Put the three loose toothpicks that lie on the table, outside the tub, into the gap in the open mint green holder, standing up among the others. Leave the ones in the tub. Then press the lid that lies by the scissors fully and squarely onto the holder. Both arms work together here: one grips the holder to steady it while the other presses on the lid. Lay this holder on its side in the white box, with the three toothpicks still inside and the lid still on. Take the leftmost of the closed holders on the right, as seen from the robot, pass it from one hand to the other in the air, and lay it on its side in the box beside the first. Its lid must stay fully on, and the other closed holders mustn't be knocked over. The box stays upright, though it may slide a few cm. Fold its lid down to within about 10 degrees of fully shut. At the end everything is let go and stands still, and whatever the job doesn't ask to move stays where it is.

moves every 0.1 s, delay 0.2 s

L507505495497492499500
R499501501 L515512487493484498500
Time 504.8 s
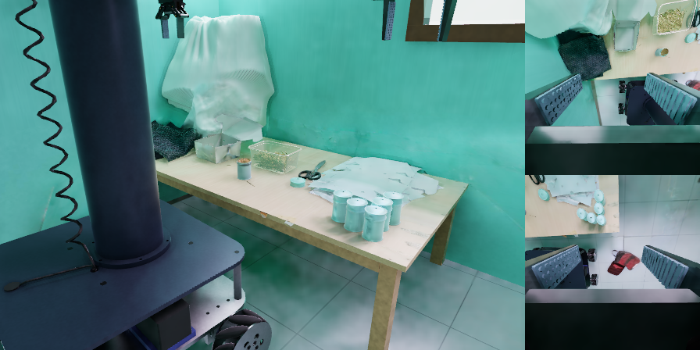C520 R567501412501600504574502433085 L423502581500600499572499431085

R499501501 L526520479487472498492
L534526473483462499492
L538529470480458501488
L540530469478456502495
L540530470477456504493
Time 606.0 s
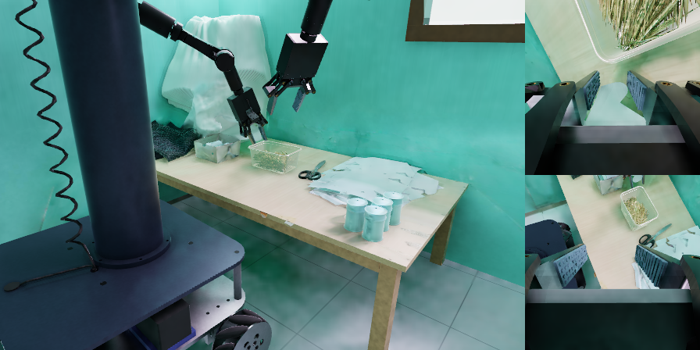C520 R515545490476586544588500547070 L498594588535591523423541452021

hold
hold
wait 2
L500499500501500499500
L500498500503500498500
L498497501506501495500
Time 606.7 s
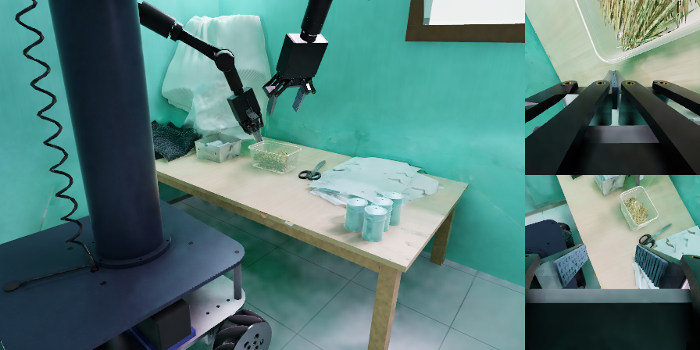C520 R515545490476586544588500547070 L498594588535591523423542451000

L499495500508502492500
L497494502510502491500
L498493500512502489500
L498493498513502488500
L498493496514503488500
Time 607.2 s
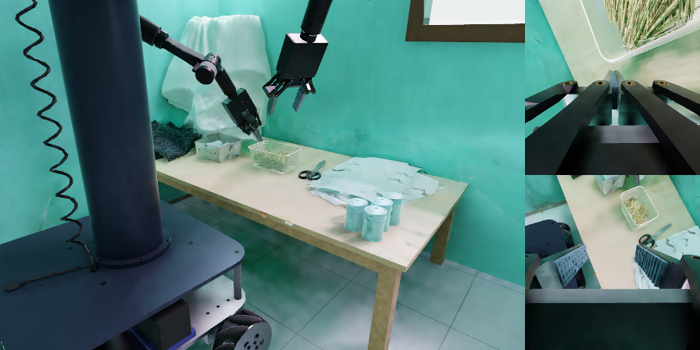C520 R515545490476586544588500547070 L498592588546582534429557458000

L498493495514503488500
L498493495514503488500
L498493494514504488500
L498494493513504489500
L499495494511503491500
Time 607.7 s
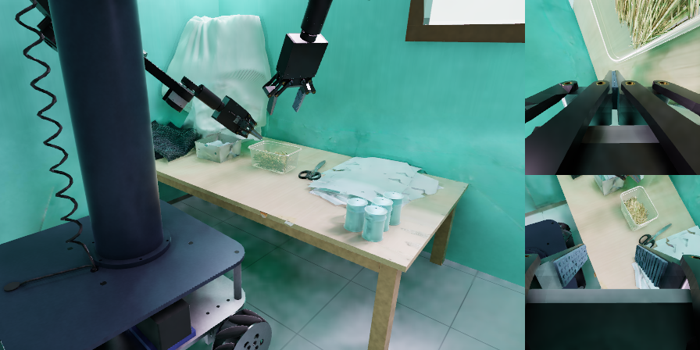C520 R515545490476586544588500547070 L497588586565557551446581479000

L500496494508502493500
L501497494504501495500
L500498495502501497500
L501498496
L502498497
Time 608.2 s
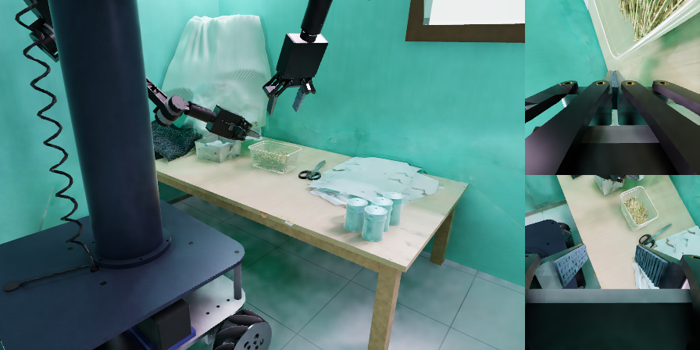C520 R515545490476586544588500547070 L496587586571543556454588491000

L502498497
L501499497
L501499498
hold
hold
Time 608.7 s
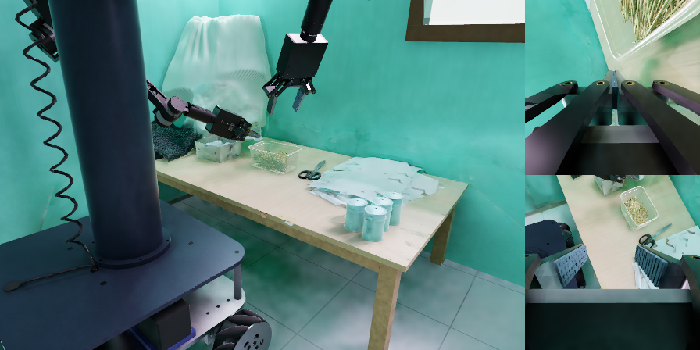C520 R515545490476586544588500547070 L496587586571542556454589491000

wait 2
L501496501499498502514
L502491501499497505510
L503490503496497508533
L503491507493497512525
L504493508490499513540
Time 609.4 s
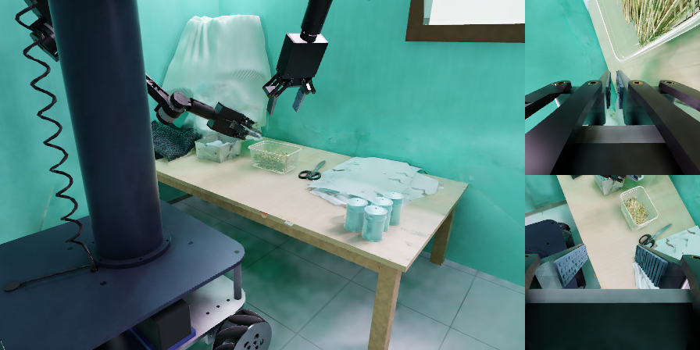C520 R515545490476586544588500547070 L497584586566548557448585489014

L504497507487500512527
L500501508486500511525
L499502506486501511512
L496502505485503511507
L495502504485503509500
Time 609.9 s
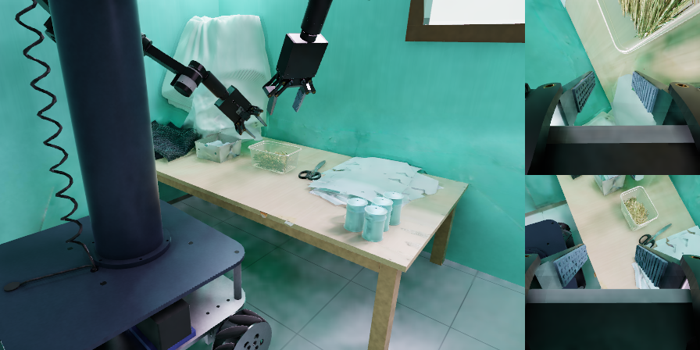C520 R515545490476586544588500547070 L497583589554571545431568475057

L495501503486503507500
L495501501488504505500
L497500501491503502500
L498501501494502501500
hold
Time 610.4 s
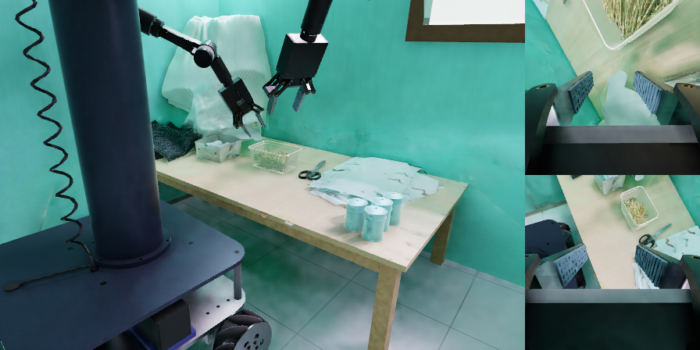C520 R515545490476586544588500547070 L495584591545586523420551468060

hold
hold
hold
hold
L501507502502498500489
L503514505504497500489
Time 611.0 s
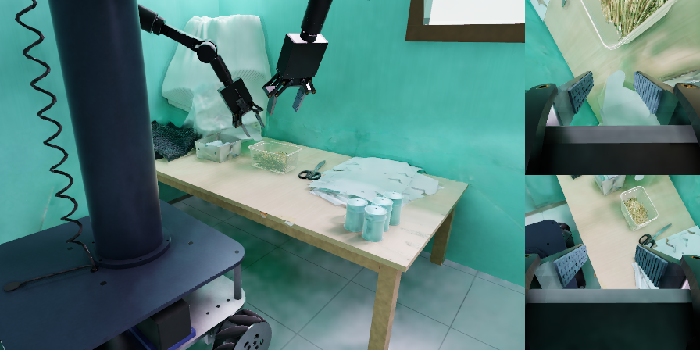C520 R515545490476586544588500547070 L494585591545587519419549467060

L505518504505498500490
L507518504505498500500
L507516503503499500500
L507515501
L505513503
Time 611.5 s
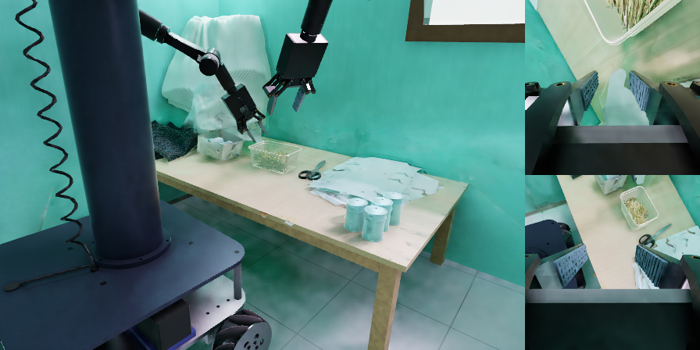C520 R515545490476586544588500547070 L497591594545585527421552468046

L505512502
L503509499
L499506497500500500500
L495504494500503502500
L492502492499506503500
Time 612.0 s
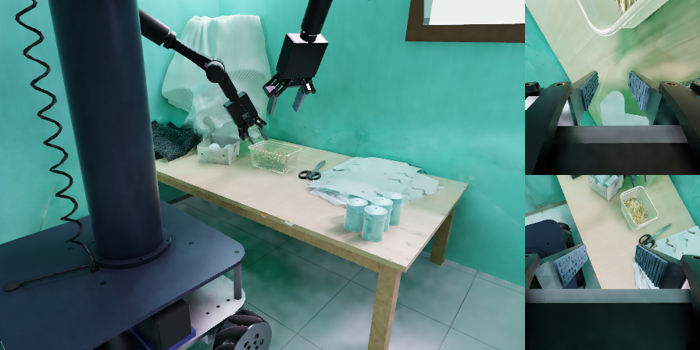C520 R515545490476586544588500547070 L498597596544585528421551467046

L491501492499507504500
L491500493499507505500
L492500491498507505500
L492500491498507504500
L495501494499505504500
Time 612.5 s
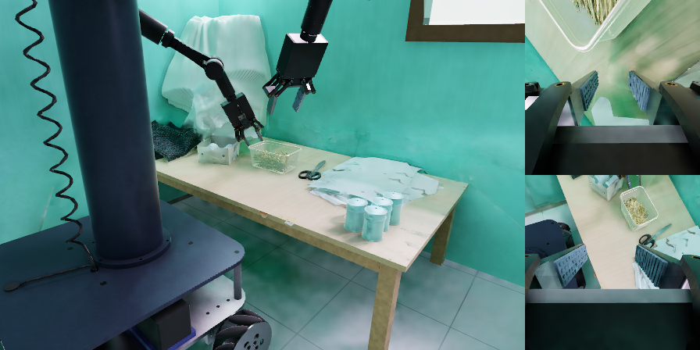C520 R515545490476586544588500547070 L494599591541589522414545476046

L499501497499504503500
L503500497499503502500
L504500499
L503500499
hold
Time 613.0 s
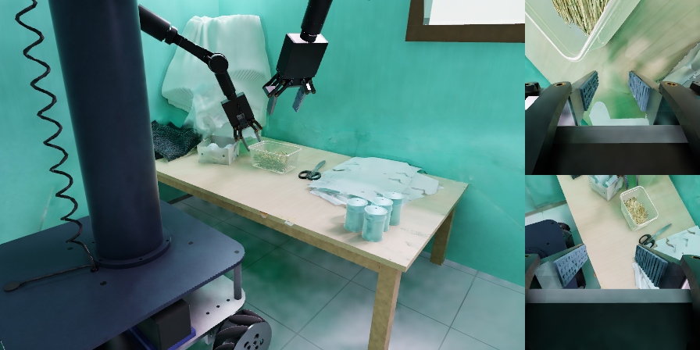C520 R515545490476586544588500547070 L493599589537591517410540483046

hold
hold
L500495499
L499490498
L496484498499498501500
L495480496498496501500
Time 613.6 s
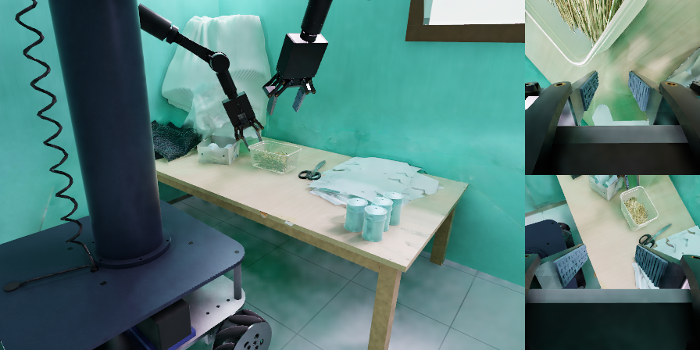C520 R515545490476586544588500547070 L493597587537592516410540482046

L488479490494485503496
L481480484489475506500
L475484479488468507491
L471488476488463507493
L466495475489462508500
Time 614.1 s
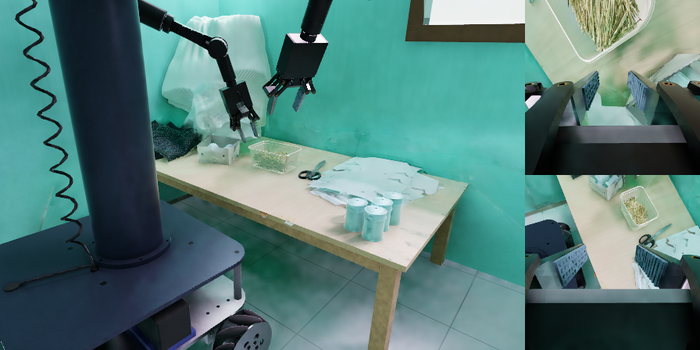C520 R515545490476586544588500547070 L486587580525596513421528445040

L464500476491462508500
L466502477493467507500
L469502479495471507500
L477502485496479506500
L485501490498486504500
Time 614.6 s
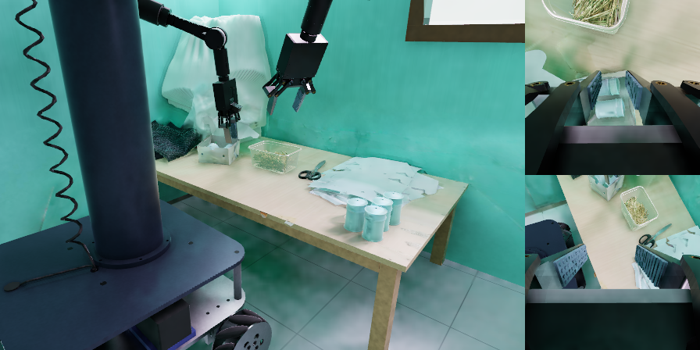C520 R515545490476586544588500547070 L471586569507599508467510406036

L493500495499493502500
L498500498
hold
hold
hold
